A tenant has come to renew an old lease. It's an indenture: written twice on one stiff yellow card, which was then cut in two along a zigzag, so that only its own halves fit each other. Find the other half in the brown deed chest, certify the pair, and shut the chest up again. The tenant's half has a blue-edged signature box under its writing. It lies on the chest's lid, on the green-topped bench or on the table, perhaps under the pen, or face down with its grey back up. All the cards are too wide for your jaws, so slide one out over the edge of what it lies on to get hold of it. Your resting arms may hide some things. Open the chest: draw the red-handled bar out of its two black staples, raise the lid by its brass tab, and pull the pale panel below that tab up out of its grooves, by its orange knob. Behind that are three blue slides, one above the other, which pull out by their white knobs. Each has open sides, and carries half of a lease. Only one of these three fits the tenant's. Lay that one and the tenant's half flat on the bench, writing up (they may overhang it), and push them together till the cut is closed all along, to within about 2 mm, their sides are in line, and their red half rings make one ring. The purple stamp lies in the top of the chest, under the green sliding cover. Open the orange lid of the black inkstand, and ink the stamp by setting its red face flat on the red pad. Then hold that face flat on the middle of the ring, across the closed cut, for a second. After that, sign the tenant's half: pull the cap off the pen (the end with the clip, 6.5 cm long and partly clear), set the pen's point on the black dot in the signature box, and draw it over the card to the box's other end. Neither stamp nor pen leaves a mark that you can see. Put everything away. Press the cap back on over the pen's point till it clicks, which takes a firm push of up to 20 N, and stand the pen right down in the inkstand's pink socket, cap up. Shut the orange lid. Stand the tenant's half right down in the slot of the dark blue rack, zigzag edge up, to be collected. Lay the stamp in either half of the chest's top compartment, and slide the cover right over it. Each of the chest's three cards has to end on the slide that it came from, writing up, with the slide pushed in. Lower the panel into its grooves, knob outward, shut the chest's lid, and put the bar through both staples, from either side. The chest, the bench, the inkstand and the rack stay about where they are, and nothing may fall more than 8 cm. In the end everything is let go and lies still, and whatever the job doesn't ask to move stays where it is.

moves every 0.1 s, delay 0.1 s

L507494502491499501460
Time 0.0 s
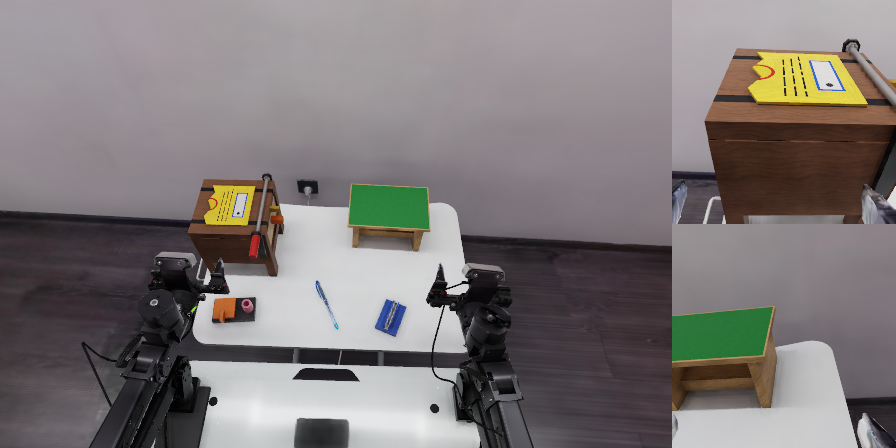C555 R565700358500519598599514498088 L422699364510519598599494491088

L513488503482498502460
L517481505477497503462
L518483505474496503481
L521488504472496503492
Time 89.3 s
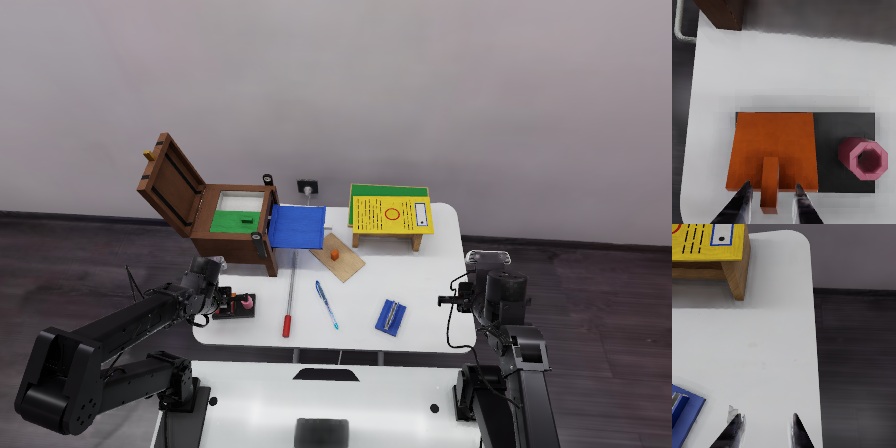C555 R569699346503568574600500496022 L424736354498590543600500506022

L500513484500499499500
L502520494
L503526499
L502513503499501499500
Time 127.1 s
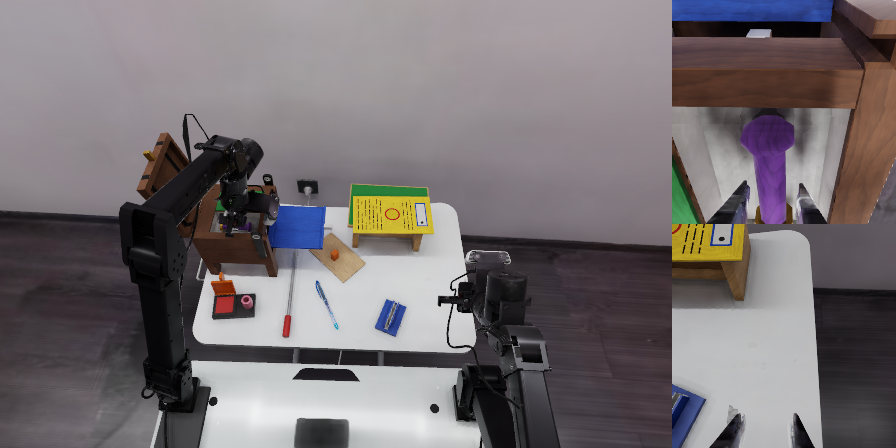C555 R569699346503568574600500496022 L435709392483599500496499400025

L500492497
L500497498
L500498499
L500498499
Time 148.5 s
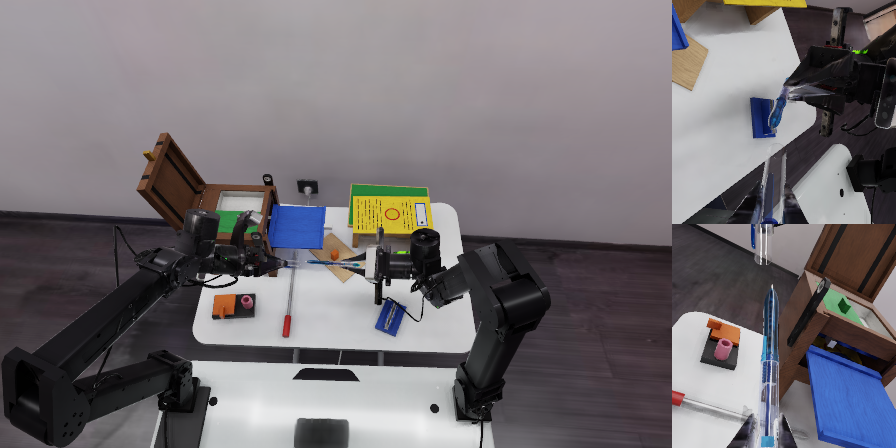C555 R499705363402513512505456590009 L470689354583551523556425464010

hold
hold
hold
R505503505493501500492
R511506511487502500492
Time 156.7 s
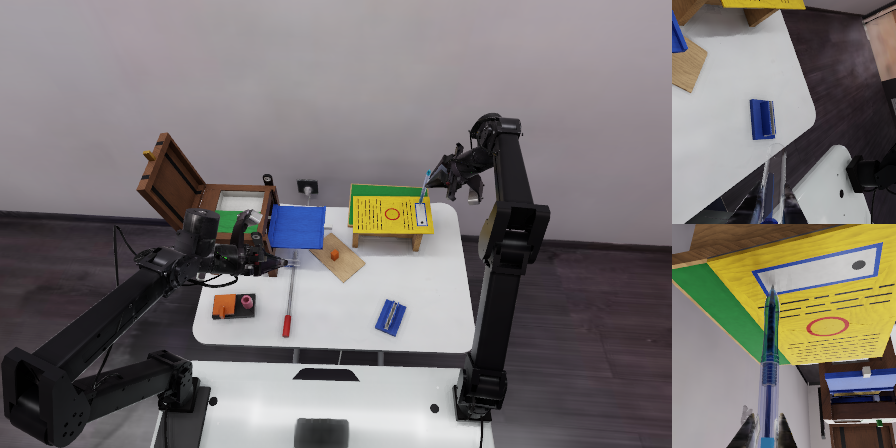C555 R553701416438577518471499404009 L470689355583550523555425463010

R502502501
R502502501
R500494499500500500492
R498485498499500502492
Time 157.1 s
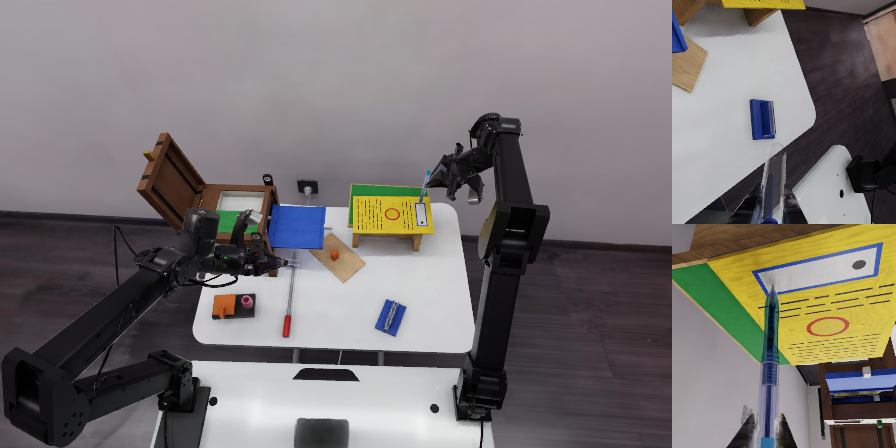C555 R553701416438577518471499404009 L470689355583550523555425463010

R496477498502497502492
R491470496505494503492
R485472502514489504492
R480478508520485504492
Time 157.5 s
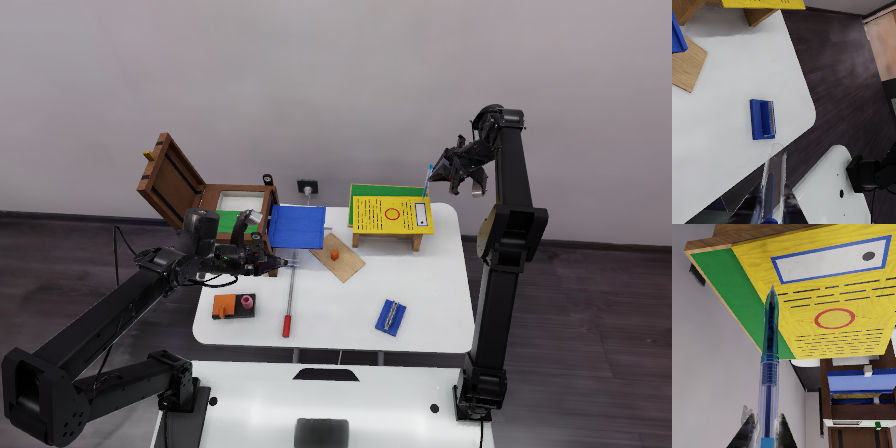C555 R554696417441578519474504404009 L470689355583550523555425463010

R473481509527478503492
R468479507532474503492
R467480505535472502492
R467481504536471502492
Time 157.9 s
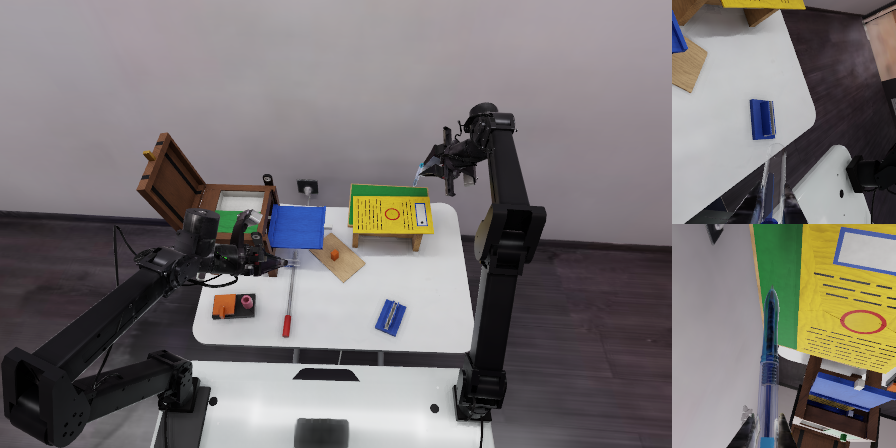C555 R548695421438574526499533406009 L470689355583550523555425463010

R468483502537471501492
R468483500537471501492
R468484497537472501492
R467485495538472500492
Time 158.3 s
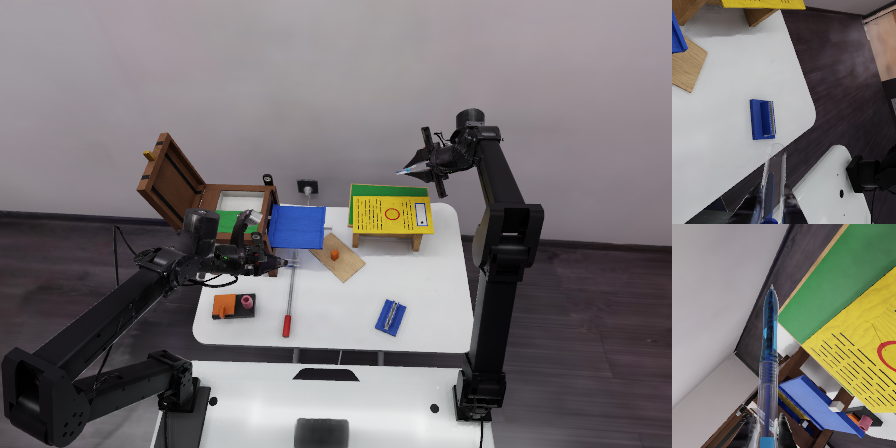C555 R539696423431565533529566431009 L470689355583550523555425463010

R467486491539473500492
R468487489539473500492
R470488486539473500492
R470489483540474500492
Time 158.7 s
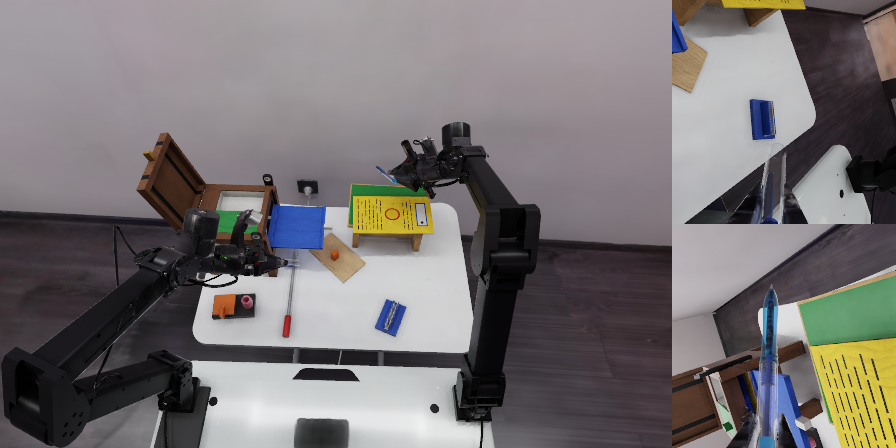C555 R529698421425555536549583475009 L470689355583550523555425463010

R471491479540474500492
R471491476541474500492
R473492471542475500492
R475493468542476500492
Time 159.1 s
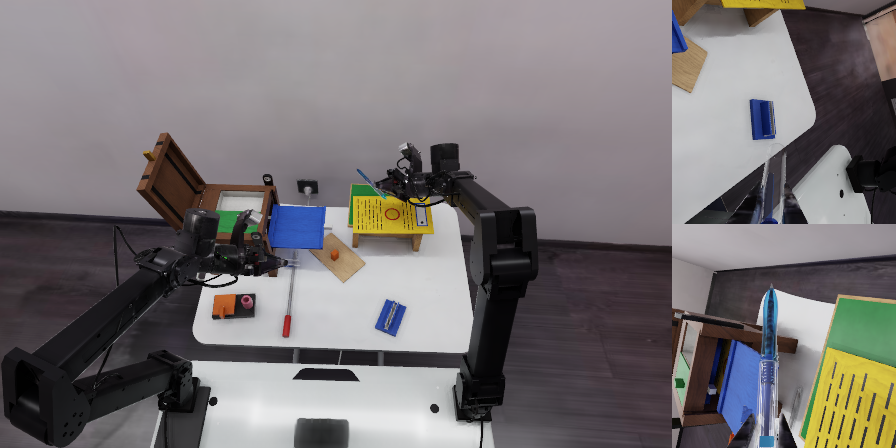C555 R520702415418544536555579527009 L470689355583550523555425463010

R476493464542476500492
R477494460543477500492
R479495455543477500492
R481496452543478500492
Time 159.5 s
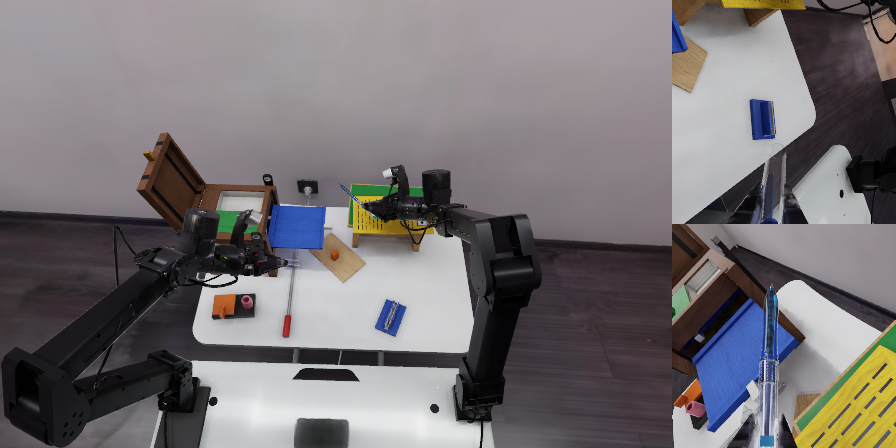C555 R513706403412533534547552571009 L470689355583550523555425463010

R484495448543478501492
R486496445543479501492
R489494441543480502492
R491494438543480502492
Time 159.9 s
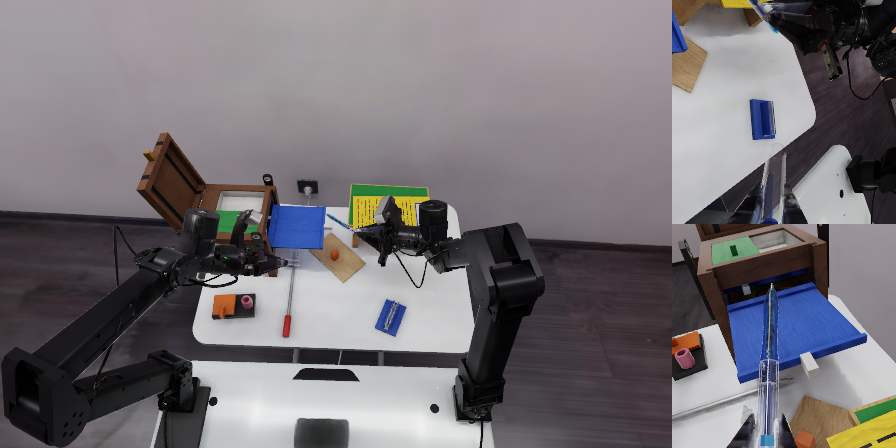C555 R508709385407522528531509595009 L470689355583550523555425463010

R494492443538482502492
R496491450533485502492
R493489465523490502492
R489487476516494502492
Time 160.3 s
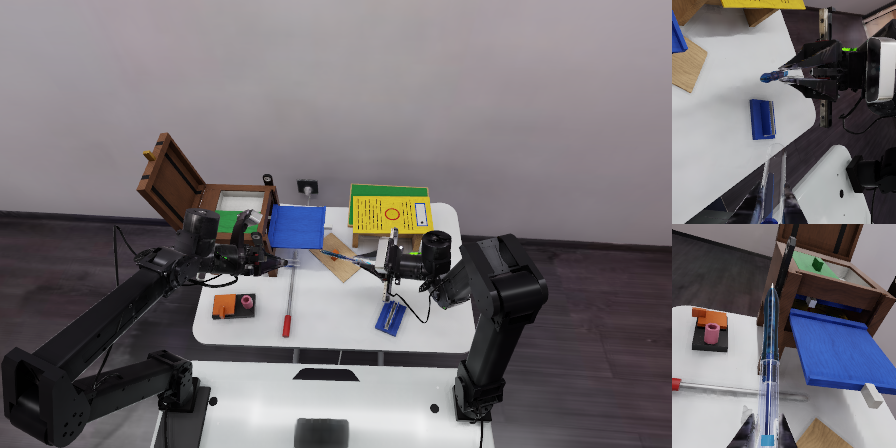C555 R506709367403514521516469594009 L470689355583550523555425463010

R483485483508495502492
R480484484502494501492
R486488488499495501492
R494494492498496501492
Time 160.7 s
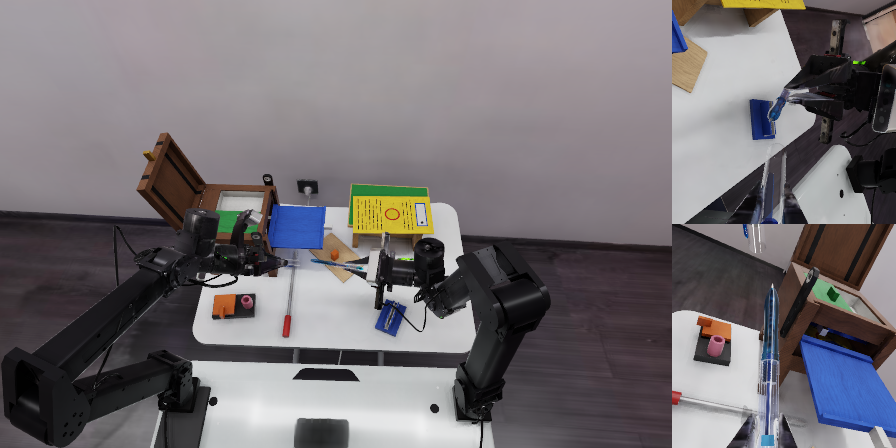C555 R500705362403512520513459590009 L470689355583550523555425463010

R499497493498496501492
R499496493499495502492
R499496493499495502492
R499496492499495502492
